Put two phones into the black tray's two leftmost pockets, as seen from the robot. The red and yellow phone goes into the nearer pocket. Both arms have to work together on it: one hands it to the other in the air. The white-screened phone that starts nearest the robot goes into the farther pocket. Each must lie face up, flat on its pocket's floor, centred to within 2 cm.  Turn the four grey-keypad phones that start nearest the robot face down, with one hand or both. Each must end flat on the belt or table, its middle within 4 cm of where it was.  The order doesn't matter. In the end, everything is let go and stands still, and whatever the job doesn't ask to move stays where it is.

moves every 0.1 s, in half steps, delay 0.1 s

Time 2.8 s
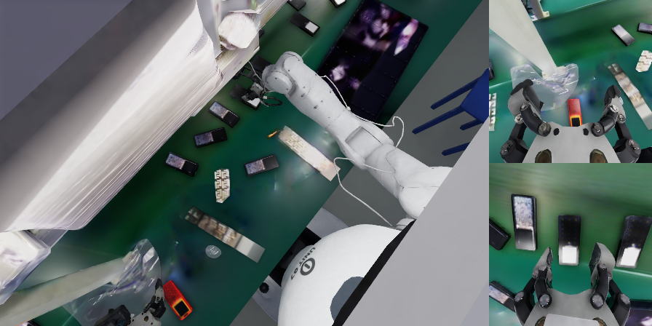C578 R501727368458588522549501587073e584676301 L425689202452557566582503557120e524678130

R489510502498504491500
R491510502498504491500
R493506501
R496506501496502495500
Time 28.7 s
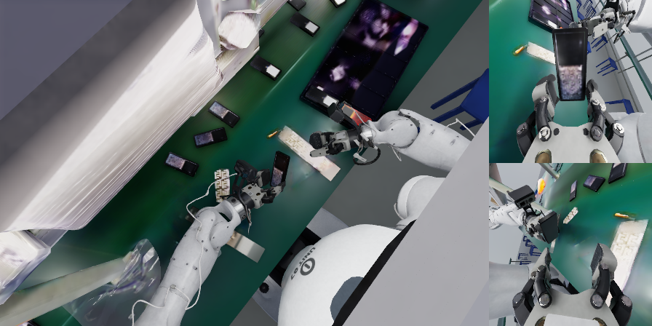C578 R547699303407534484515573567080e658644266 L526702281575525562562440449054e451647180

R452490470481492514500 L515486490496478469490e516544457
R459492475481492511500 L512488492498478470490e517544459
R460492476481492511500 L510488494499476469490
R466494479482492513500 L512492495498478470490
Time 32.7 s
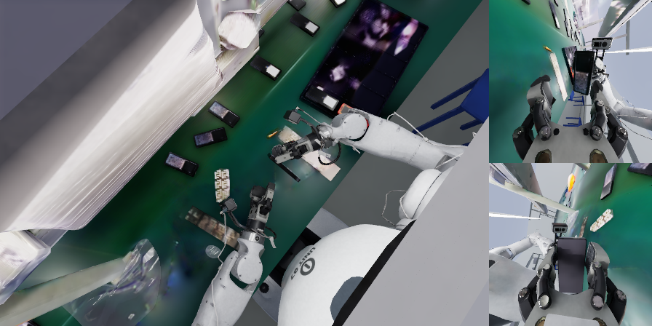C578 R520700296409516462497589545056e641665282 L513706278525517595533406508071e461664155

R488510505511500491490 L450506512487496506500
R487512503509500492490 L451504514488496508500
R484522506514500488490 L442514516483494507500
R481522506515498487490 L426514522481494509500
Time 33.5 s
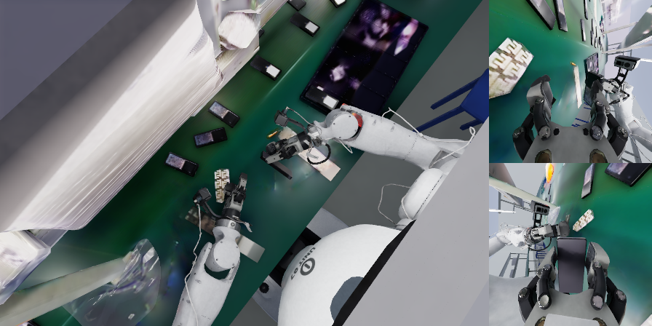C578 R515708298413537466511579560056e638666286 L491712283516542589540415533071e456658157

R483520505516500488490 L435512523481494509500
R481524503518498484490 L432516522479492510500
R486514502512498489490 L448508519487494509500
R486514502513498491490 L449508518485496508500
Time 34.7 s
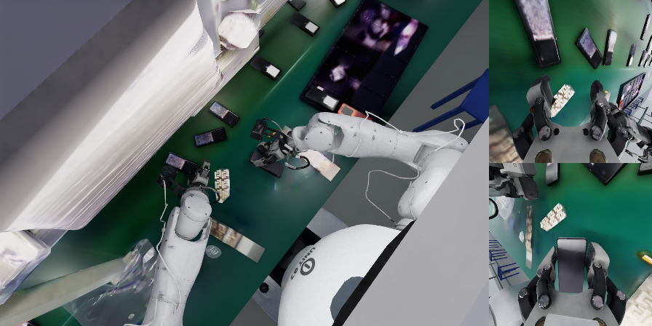C578 R508722301431571485531547582056e628669293 L460723293494578563546446571071e453652177

R490514498515498490490 L470512511479494510500
R490514498514498488490 L472510511481494509500
R492514499515498487490e474516501 L474510510481494509500
R492512499515498487490 L477510507481494509500
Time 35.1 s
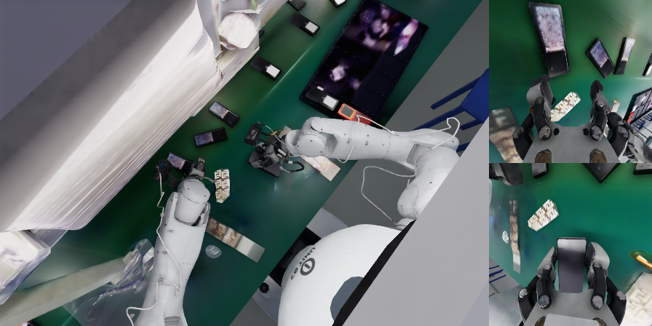C578 R507726302438578493534535587056e624671295 L455725294487585550545460580071e455649186

R490512498514500488490 L480510507481496509500
R490510498515500490490 L481508506481496509500e511470552
R493510498514498488490 L478508506479494510500e513468555
R495510497515498487490 L478506506478494511500
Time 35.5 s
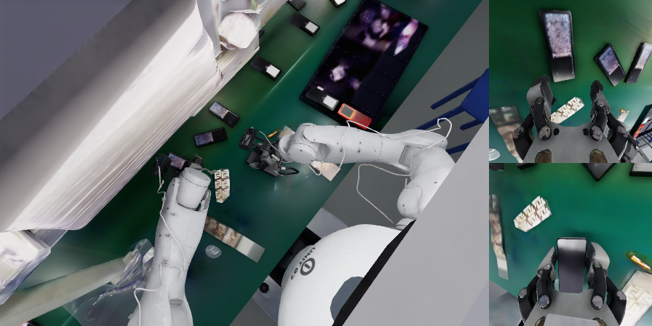C578 R506729301445584501537523590056e619673296 L451728295481591537543474586071e458646196

R493512501515500487490 L483508505479494510500
R495512497515500487490 L487508503479494510500
R496512501517500486490 L486508502478494511500
R497512500515498487490 L489506502479494510500
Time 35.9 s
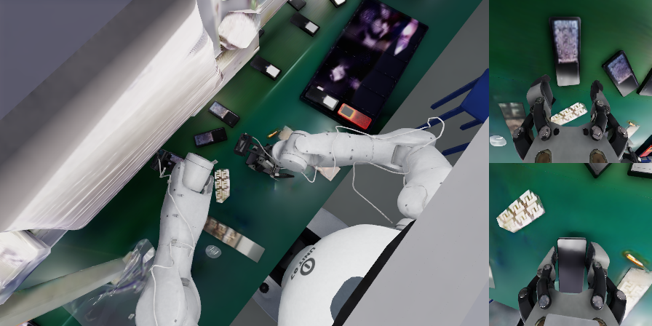C578 R506731302454588512539508592056e613675297 L450730295475594521540490591071e463641207

R497512500515498487490 L483502502481496514500
R497514500509500492490 L484500500488498511500
R496514498 L489498502495500507500
R500510503 L489500499
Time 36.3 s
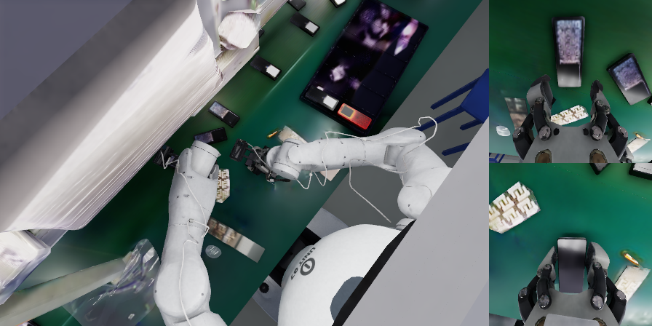C578 R505734302459589517538500592056e609676298 L449731295469594512539500592071e470637216

R501510502 L496500501
R502512499
R502510499 Le500486506
R502510499 Le500482506
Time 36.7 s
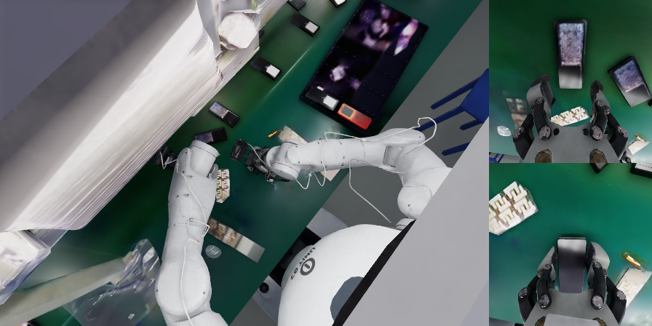C578 R505735302459589518539500592056e609676297 L449731295470594512538500592071e470636216

R500512500 L493496501
R502510499499500498514
R502506499499500498510
R502502499500500500507
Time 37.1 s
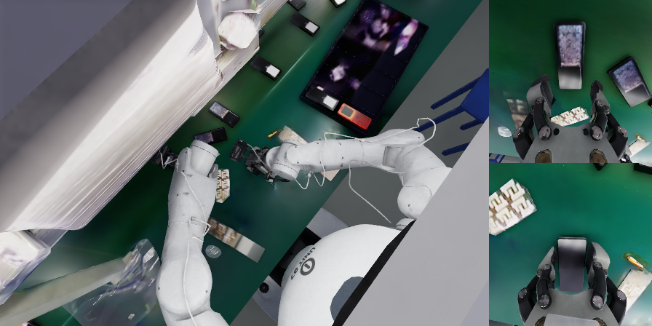C578 R505736302459590517539500592065e609676297 L448731296469594512539501592071e470635217

hold
hold
hold
hold
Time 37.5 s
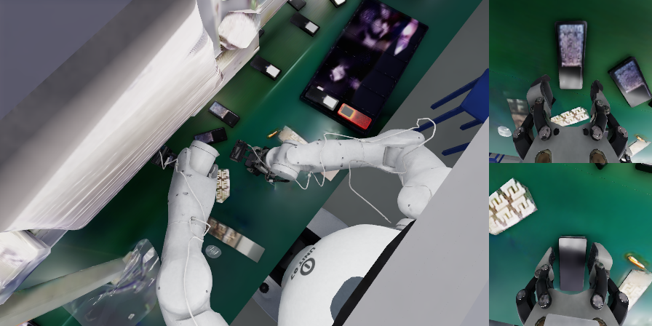C578 R505736302459589517539500592065e609676297 L448731295469594512539501592071e470635217

L500508500502502499492
L497518500502502499492
L496526495500500500495
L499530496
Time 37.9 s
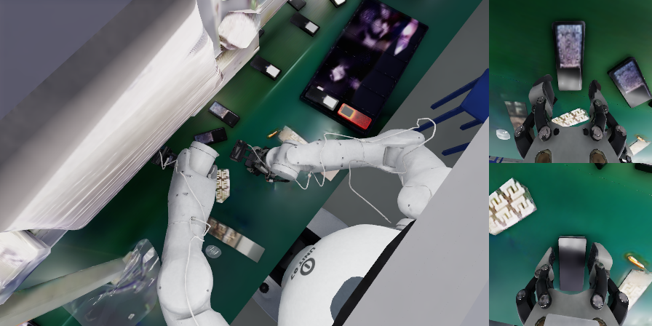C578 R505736302459589517539500592065e609676297 L448732296469594514539499592064e471636217

L503526497
L502520496
L500510497497500500472
L500506497497502500472e507494508
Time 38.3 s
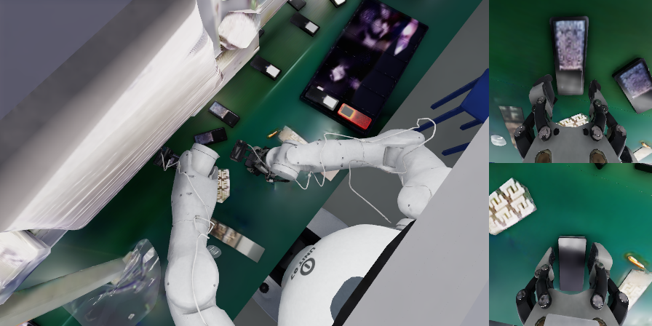C578 R505736302459589517539500592065e609676297 L448736296469594513539500592059e473638218

L500502500500502500482
L502502499500502500484
R500486500 L502488499500500500484
R500470500 L502472499500500500484
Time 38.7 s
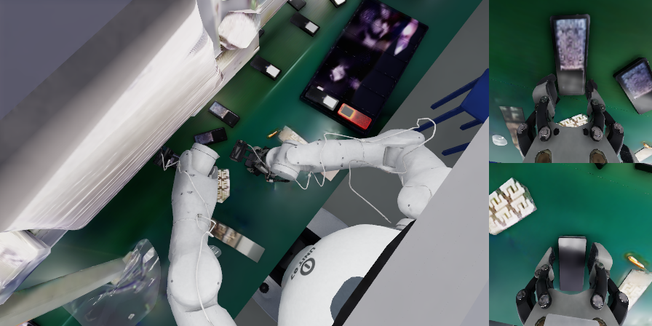C578 R506736302459590517539500592065e609676297 L448736295469594513540501592053e472636218

R494452500494502505500 L504456499508502493490
R492444499486506512500 L509448495514504488490
R489446496479512518516 L517448486520506480490
R486454491474514522516 L531452481526508475490e420454424
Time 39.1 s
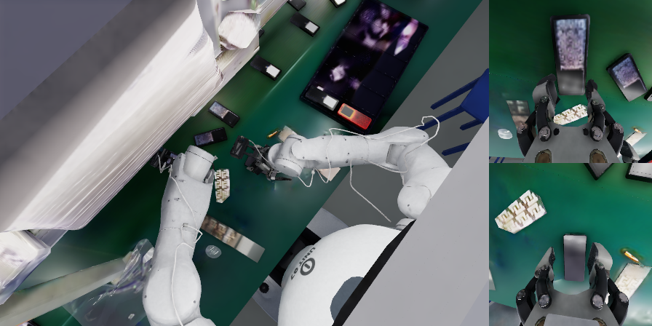C578 R504726300453588511542511590070e612675297 L450727294477595522542490590053e462630210

R484460488474514522511 L537458473529508472490e429460416
R483464486474514522500 L538462467527510473490
R480468483472516522500 L542468463527508473490
R479472482470516524500 L546470465527508473490
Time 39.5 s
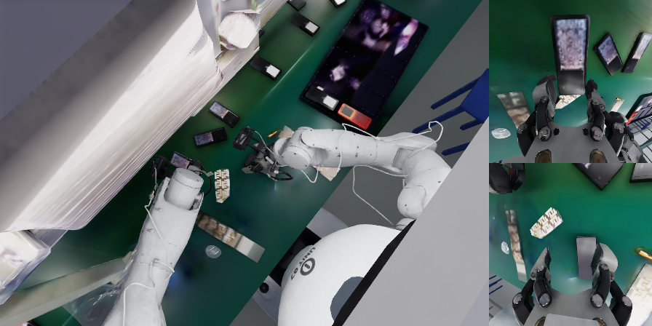C578 R501719297441580500547535581080e616677292 L457719289496591542543463583052e449625194

R476474481470514524500 L549476465526508472490
R477478483472514522500 L548482464526508472490
R478482487472516522500 L545484466526508472490
R480486486472516522500 L542488466524508473490
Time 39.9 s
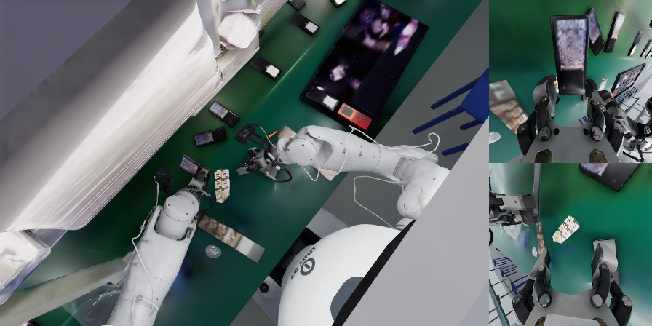C578 R495714293427568491546558567080e617681283 L466714284516579559538440570052e444627178

R478490487473514521500 L537490470524508476490
R479490489473514521500 L536492471523506475490e501534441
R479492492473514521500 L534494475523506475490e505538448
R482494492473514521500 L531494478524506473490
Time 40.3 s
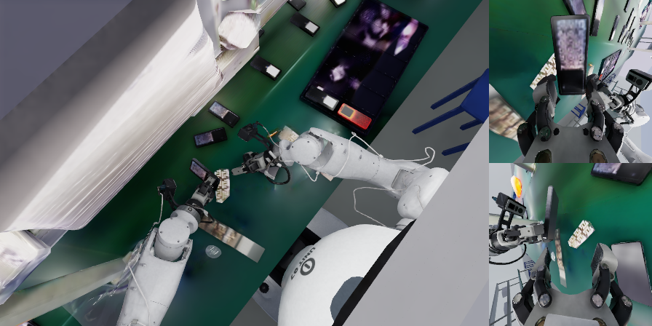C578 R491711290417554487541576550080e617684274 L473711279532563571530422555052e443631167

R481496493473514518500 L528494481523506475490
R482498495473514518500 L521498482523506475490
R480496496473516521500e483514441 L518498484524506476490
R483498496472516522500e481512439 L517502486523506475490
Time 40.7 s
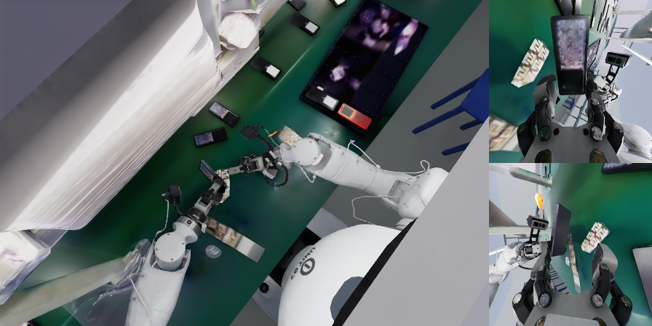C578 R487710289409539486533589531080e615687264 L479709276546542578518409538052e445638162

R482500497469516522500 L515502490524506473490
R483502499470516521500 L515502492526506472490
R483502499472516522500 L512502492526506472490e529560506
R483502499472514522500 L510504494524506473490e535564512
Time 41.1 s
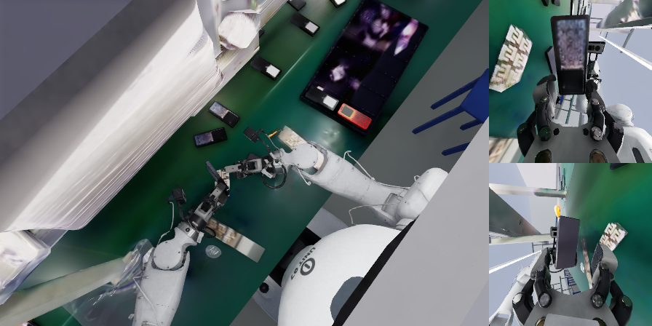C578 R483709287403520490519598509080e611689254 L483708274558516580502402518052e449647163

R484504500475512517500 L507504499520504477490
R484504503481510514500 L507504502517502483490
R486502502489506509500 L507502502509500492490
R487502503 L508504501
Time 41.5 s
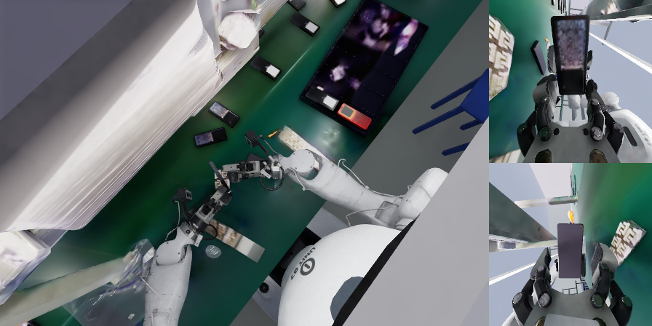C578 R480710287401510494510599495080e608690249 L485708274561500579491401507052e453655165

R490496504 L506498500
R490498501 L507498499
R487498501 L507500499
R487498501 L510500499e506510492
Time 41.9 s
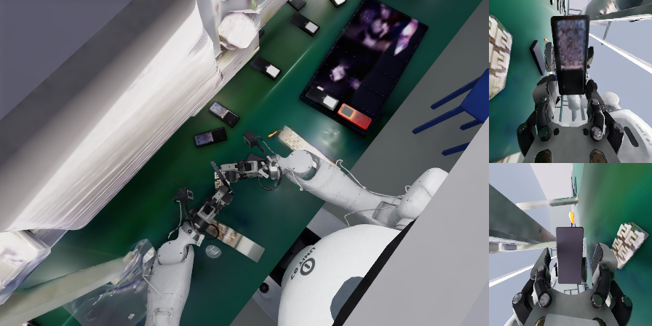C578 R478710287401509495510599494080e606690249 L486708274560500580491401506052e454656165

R487498501 L509500498e506510492
R493500501500500500460
R496498501500500500460
R498498501500500500468
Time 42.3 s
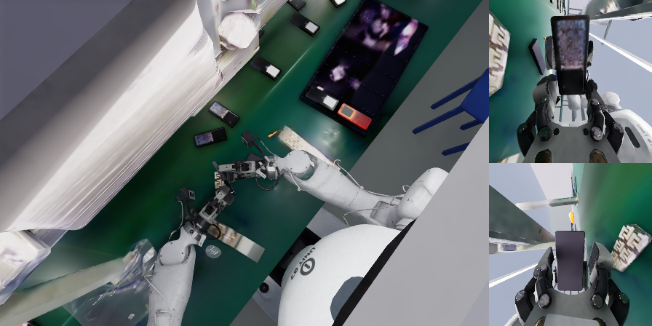C578 R477710287401509494510599495056e605690249 L487708274561500580491401507052e454657164

R498498501500500500481
R498498501500500500481
R498498501500500500481
L501498502500500497520
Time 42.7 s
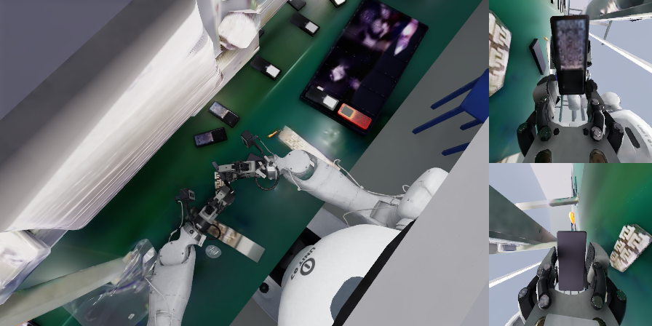C578 R477710287401509494510599494056e605690249 L487708274560500580491401507052e454657164

L501498502500500497520
L503500500500500500516
hold
R505500509 L491504487
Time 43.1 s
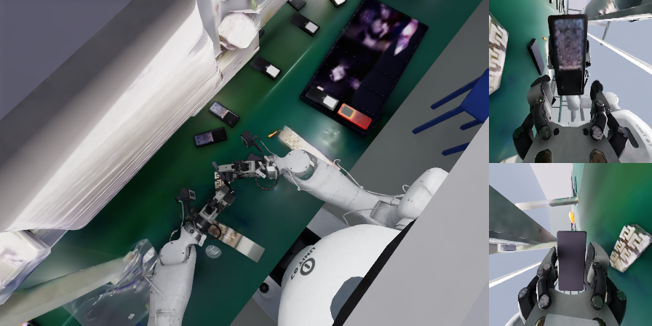C578 R477710287401510494510599495056e605690249 L487707274560499580490401506071e454656164

R510500515 L482504476
R506502522508498493490 L478500472
R497504521516494488490 L480494475
R477500520527488485490 L493484480502498499500
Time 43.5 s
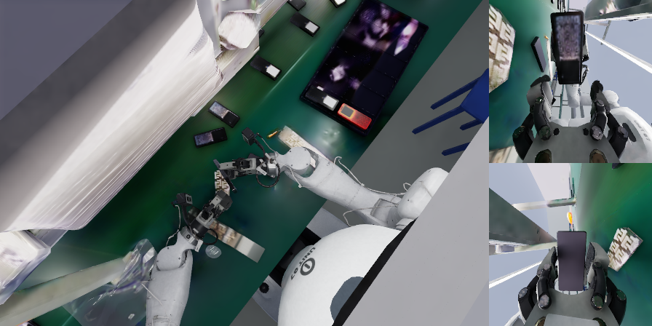C578 R478711291401515494515599500056e604690253 L484707269560500580490401507071e454655160

R462504517528486481490 L500478484503496500500e499496466
R448506516530486479490 L509474489e499494466
R441510514530486479490 L509472492
R434510513531484481490 L514470495500498500500
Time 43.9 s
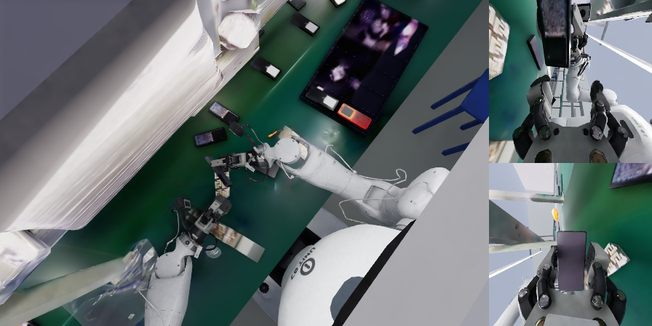C578 R470713294405529490527594519056e599691263 L484703267559499581490401506071e453654156

R431512512531484481490 L516470497501496502500
R433514511530486479490 L517470498
R436514508530486479490 L517472498
R441514506528486481490 L516476500500498500500
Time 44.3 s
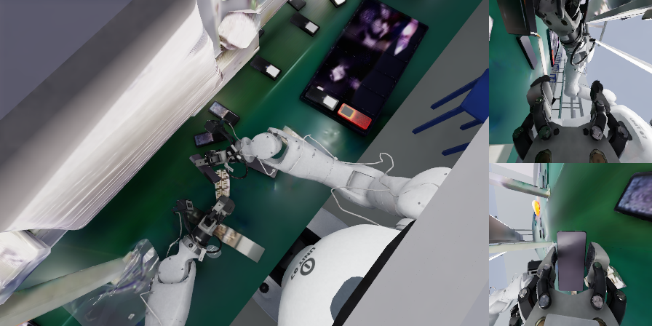C578 R456718297413548489539581544056e585688275 L488697266557498582490401505071e452651151

R444514506528486481490 L516478500
R451516505525486480490 L514480498501498502500
R454514505525486480490 L513482499
R459514504527488482490 L511484501500498500500
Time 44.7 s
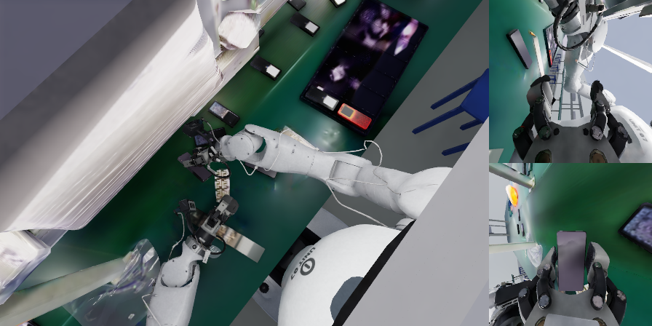C578 R447722298422562492545565562056e572684283 L490693266556498583491400503071e452650149

R462514502525488483490 L510484502
R467516499524488482490 L510486502501498502500
R471516504525488480490 L508488501e505504488
R473516502528486481490 L508490501501498502500e505504488
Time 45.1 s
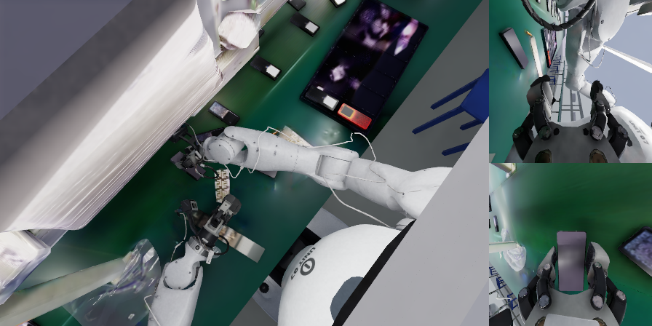C578 R440725299431573498547546575056e561677286 L492690267555497584491400503071e452649148

R476516503528486481490 L506492500
R482516500527488479490 L506492500500496500500
R484516500527488479490 L504494502
R487516501527486479490 L506496500
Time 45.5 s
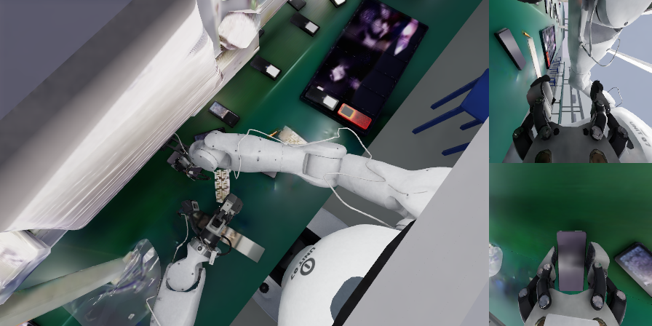C578 R437729300442581508545524586056e551671287 L493688267553497585491400502071e452649146

R490516501530486479490 L503498500501498502500
R493516501527488482490
R496516498521490484490 L502498499500498500500
R498516501512494489490
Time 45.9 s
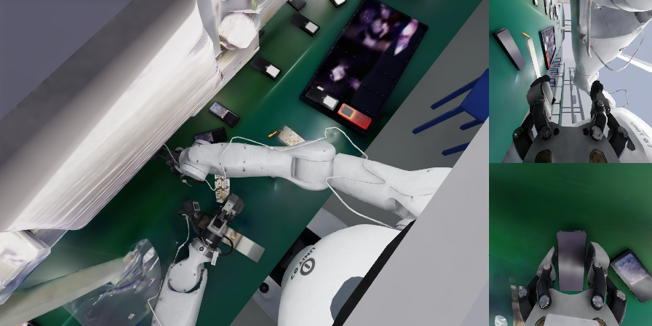C578 R435733300452586518539502592056e544665284 L494688267552497585492400501071e452649146

R500512500505498496490
R500508500
R500510500
R502512499
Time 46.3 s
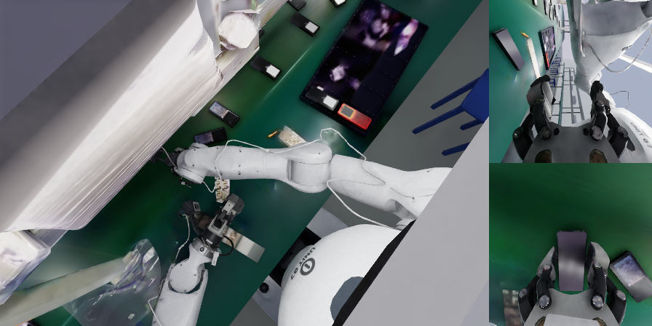C578 R435734301453586520538499592056e541664283 L494688267552497585492400501071e452649146

R502512499
R500512497
R502510496499500498514
R502504496499500498510
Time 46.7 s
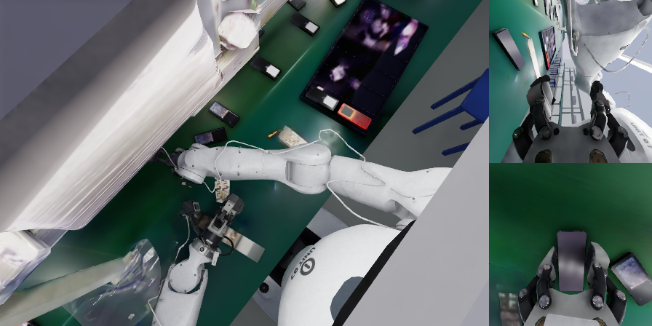C578 R435736301453586520538499592056e541664282 L494688267552497585492400501071e452649146

R500502497500500500507
hold
hold
hold
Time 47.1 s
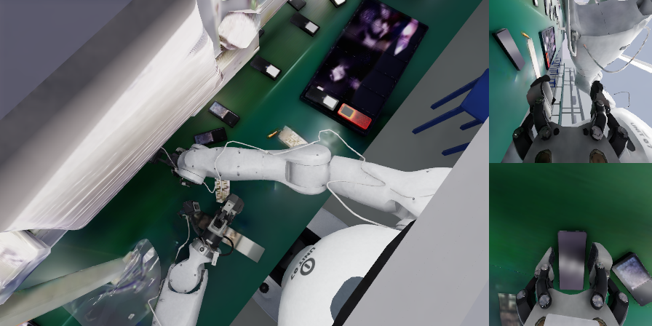C578 R435736300453586520538499592065e541664283 L494688267552497585492400501071e452649146

hold
R502486499
R502468499
R509456511500490500508
R518452524500482500508
R531462542501480502505
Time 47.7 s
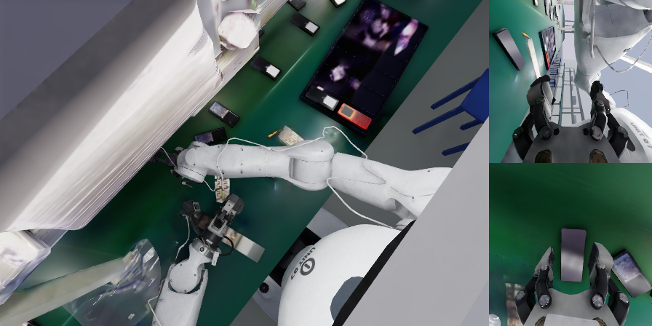C578 R437729301453587516532500595071e545665287 L494688267552497585492400501071e452649146

R537472545501480502500
R541486544500482500500
R537492542500484500500
R533496538500484500500
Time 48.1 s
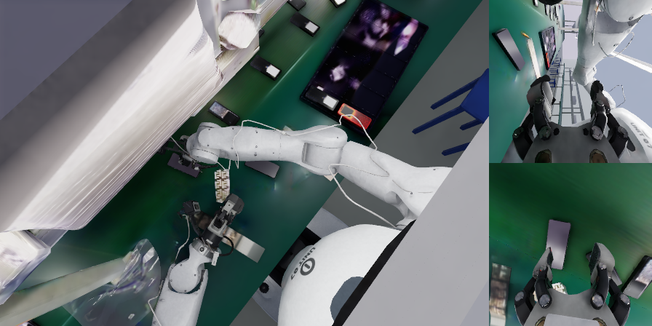C578 R444725309450586510518500598072e553665296 L494688267552497585492400501071e452649146

R533500535499486498500
R530500532500486497500
R526502530502486499500
R522500528500488500500
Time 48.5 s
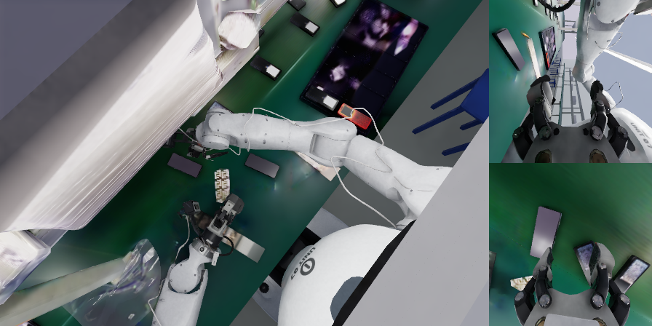C578 R450726315451587504507499600072e558665301 L494688267552497585492400501071e452649146

R521500527500488500500
R518500524500488500500
R515502524500488500500
R515504524500488500500
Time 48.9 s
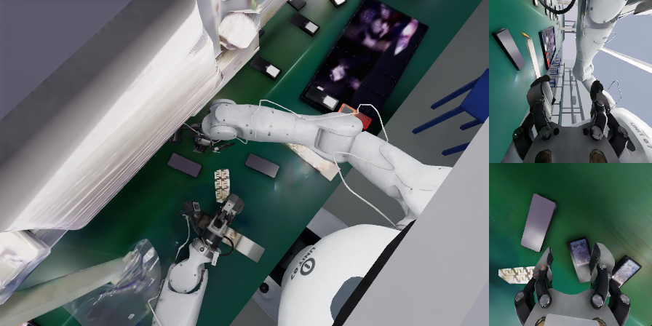C578 R454726318451587499497500600072e561664304 L494688267552497585492400501071e452649146

R514504522500488500500
R513506518500488500500
R512506516500488500500
R510508515502486499500
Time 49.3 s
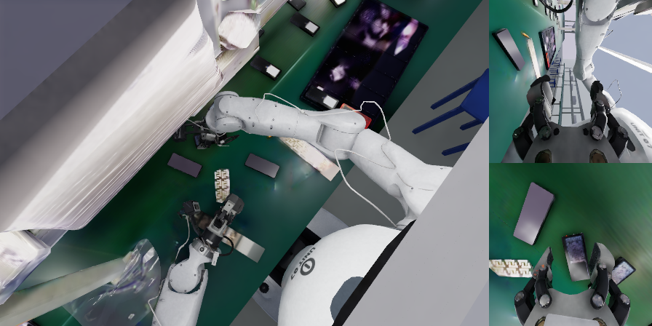C578 R456728321451587494488500599072e562663306 L494688267552497585492400501071e452649146

R509508513502486499500
R506504510500492500500
R506506510500492500500
R505508509500486500500
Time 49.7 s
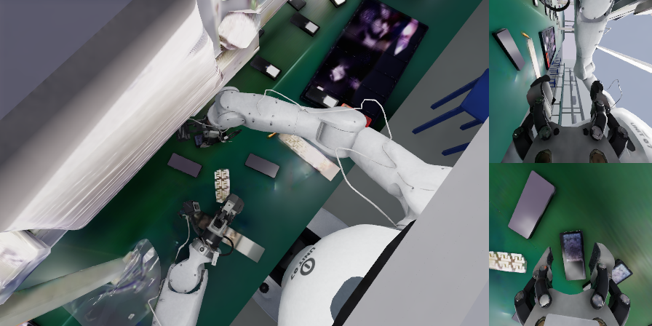C578 R457729322452587490480500598072e562662306 L494688267552497585492400501071e452649146

R505508509502488499500
R501508507502490499500
R498504501500494500500
hold
